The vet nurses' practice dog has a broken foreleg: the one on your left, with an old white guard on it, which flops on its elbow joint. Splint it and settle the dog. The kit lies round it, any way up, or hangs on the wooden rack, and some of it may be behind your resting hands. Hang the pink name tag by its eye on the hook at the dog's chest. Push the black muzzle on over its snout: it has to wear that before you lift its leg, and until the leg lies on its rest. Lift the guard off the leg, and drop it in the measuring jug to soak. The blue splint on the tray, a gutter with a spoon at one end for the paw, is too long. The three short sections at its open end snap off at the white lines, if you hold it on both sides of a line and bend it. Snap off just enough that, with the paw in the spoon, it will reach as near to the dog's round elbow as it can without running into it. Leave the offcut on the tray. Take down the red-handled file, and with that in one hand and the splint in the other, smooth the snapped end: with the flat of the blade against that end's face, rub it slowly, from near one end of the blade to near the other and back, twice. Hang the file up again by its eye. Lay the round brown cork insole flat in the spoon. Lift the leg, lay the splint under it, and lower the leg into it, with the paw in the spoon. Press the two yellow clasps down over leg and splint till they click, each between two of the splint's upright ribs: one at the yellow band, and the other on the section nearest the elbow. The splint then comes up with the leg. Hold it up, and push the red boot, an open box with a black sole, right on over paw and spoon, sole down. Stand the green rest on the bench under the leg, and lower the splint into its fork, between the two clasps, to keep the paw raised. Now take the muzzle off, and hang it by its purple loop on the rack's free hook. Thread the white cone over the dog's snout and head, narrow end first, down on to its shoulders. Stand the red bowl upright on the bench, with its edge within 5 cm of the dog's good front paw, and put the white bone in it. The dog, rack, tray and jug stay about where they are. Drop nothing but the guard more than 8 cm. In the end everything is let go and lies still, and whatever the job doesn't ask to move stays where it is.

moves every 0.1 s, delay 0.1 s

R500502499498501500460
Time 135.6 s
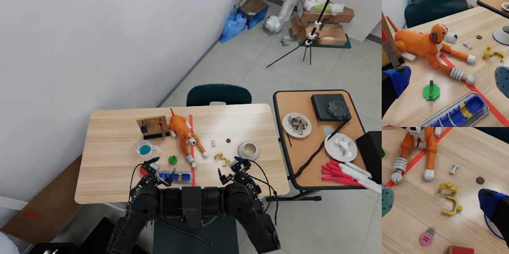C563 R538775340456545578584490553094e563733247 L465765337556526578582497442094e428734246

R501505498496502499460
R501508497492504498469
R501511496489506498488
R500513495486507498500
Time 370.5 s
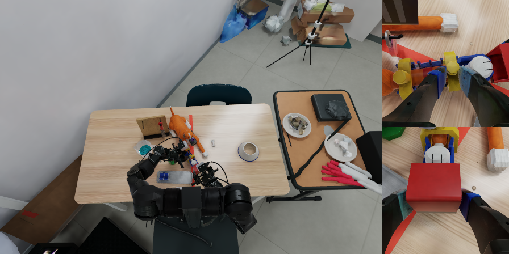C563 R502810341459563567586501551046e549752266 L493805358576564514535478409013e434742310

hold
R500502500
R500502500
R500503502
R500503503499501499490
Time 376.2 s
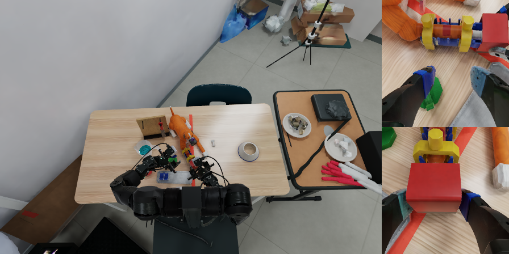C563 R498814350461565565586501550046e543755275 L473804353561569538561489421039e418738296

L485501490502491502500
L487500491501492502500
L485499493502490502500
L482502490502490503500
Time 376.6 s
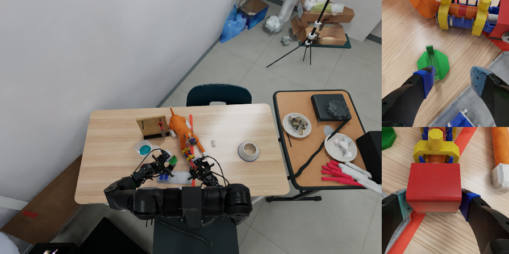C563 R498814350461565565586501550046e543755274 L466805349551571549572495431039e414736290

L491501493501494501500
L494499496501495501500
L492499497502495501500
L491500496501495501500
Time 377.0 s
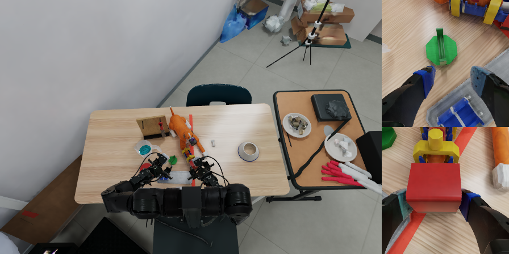C563 R498814350461565566586501550046e543755274 L462806347545571554578498437039e413734287

L493501496501496501500
L494500497501496501500
L494500496501496500500
L493499497501496500500
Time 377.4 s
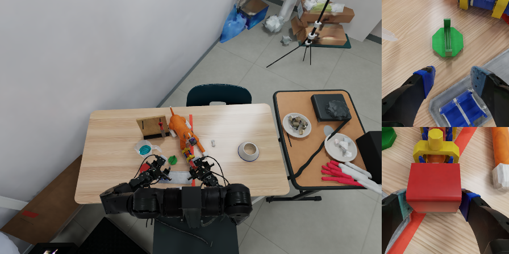C563 R498814350461565566586501550046e543755274 L459806346541571557581500442039e412734285

L495499498501497501500
L498499499
hold
hold
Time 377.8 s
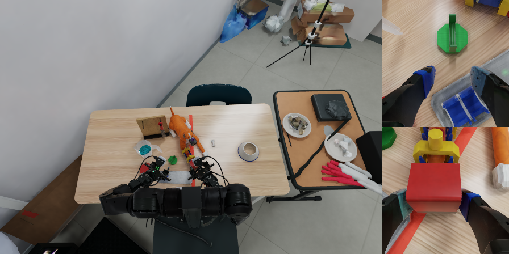C563 R498814350461565566586501550046e543755274 L458806345538572558583501444039e412733284

hold
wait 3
L502501502
L503503503
L506508507500499499500
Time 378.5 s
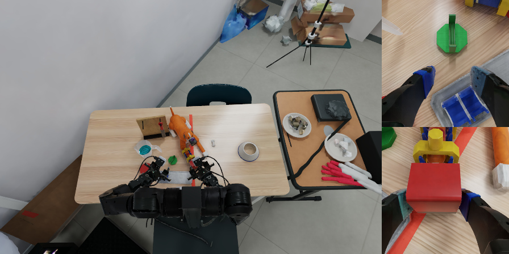C563 R498814350461565566586501550046e543755274 L458807345539571558583501444039e412734285

L509512511
L507508508
L505507507500500500485
L506508507500500500485
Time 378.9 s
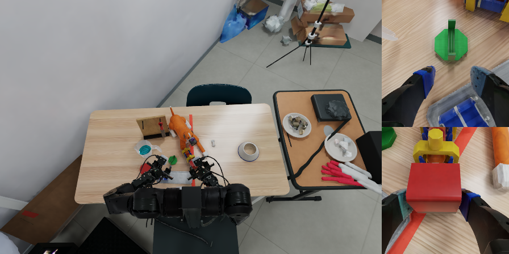C563 R498814350461565566586501550046e543755274 L460810348538571559584501445034e415737286

L508508507500500499490
L506507505
L503505503
L504504503
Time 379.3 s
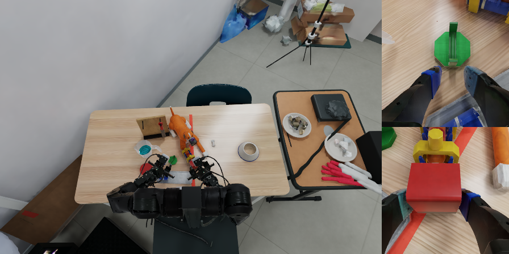C563 R498814350461565566586501550046e543755274 L462812350538571560584500446025e417740287

L505505503
L507506504
L505504503
L504502502
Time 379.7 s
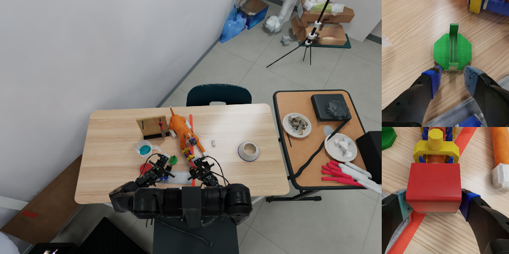C563 R498814350461565566586501550046e543755274 L463814352538571560584500446025e419741288

L503502502
L504502501500501500476
L503501500500501500476
L503501500500501500488
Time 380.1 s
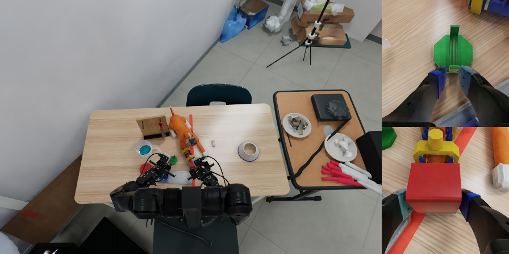C563 R498814350461565566586501550046e543755274 L463814352538571560584500446010e419741289

L503501500500501500492
L503501500499501500492
L502501500499500500492
L502500500
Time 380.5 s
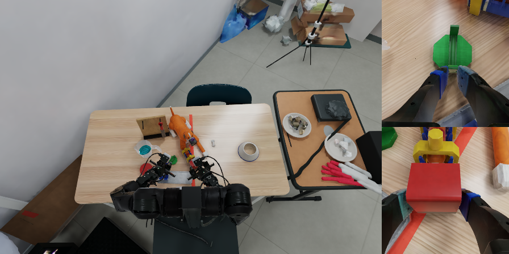C563 R498814350461565566586501550046e543755274 L463814352539570560584500446010e419741289

hold
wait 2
R501498500498500498490 L500498500
R501496500497500497490 L500496500
R500492500493500495490 L499495500
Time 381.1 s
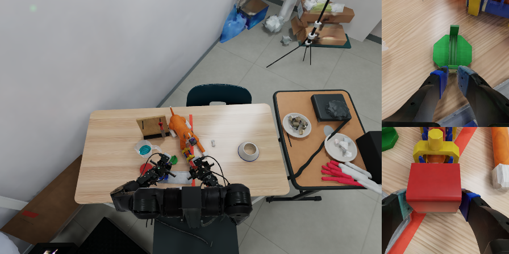C563 R498813350463567564587500550046e543755275 L464814352539571559584500445010e419741289

R500489501489500494490 L498493501
R500485502486500492490 L498493501
R500482503485500490490 L498494501
R499482504485500491490 L498496501
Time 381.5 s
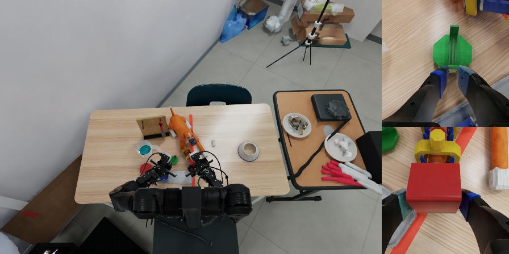C563 R497807350470580551586500550046e542755279 L464812352539571559583500445010e419741289

R500486504487500492490e497500527 L497497502
R500491503489500493490e500498525 L497498502
R502496501493500495490 L497498502
R502498500494500496490 L497498502
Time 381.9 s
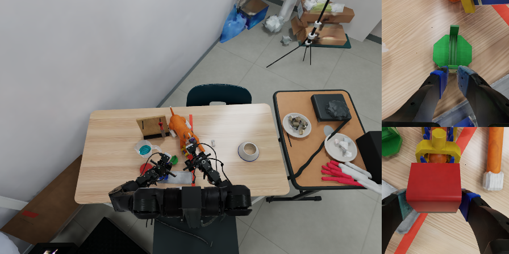C563 R495802352476588540586500550046e539755288 L464812352539571558583500445010e418740289

R502499499493500496490 L497498502
R502498500492500495490 L498499501
R503499499492501495490e502496518
R503499498493501496490e505495518
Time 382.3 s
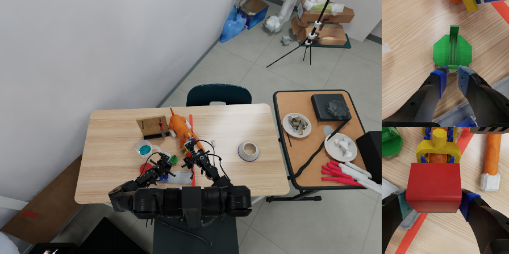C563 R494799354479591535586500550046e538755292 L464812352539571559584500445010e418740289

R504501498493500495490
R506504497494500496490
R505505496496500497490
R506506495497500497490
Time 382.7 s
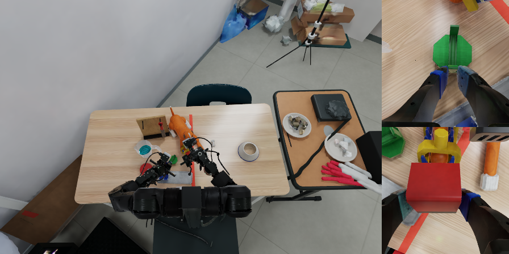C563 R494797355481593531586501551046e538753297 L464812352539571559584500445010e418740289

R506506495497500498490
R506506495497500498490
R506506495497501498490
R506505496498501498490
R504503497
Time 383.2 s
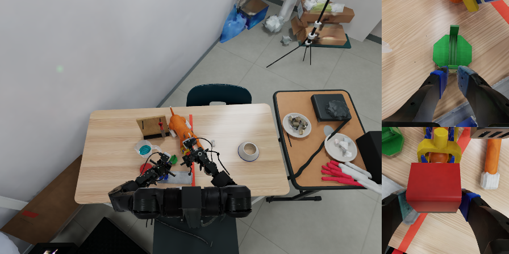C563 R494798354482593530586501551046e538753297 L464812352539571559584500445010e418740289

R502503498
R502502498
R501501499
hold
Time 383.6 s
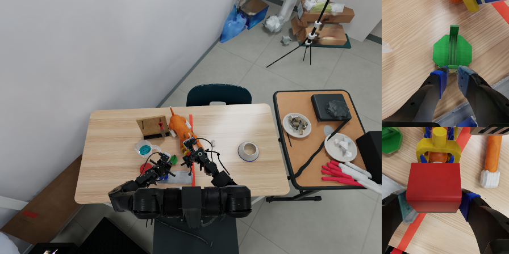C563 R495798354482594530586500550046e538753297 L464812352539571559584500445010e418740289

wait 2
L502500500500502500492
L504500500500504500492
L509501499500508500492
L512501499501512500492
L515503498500514500492
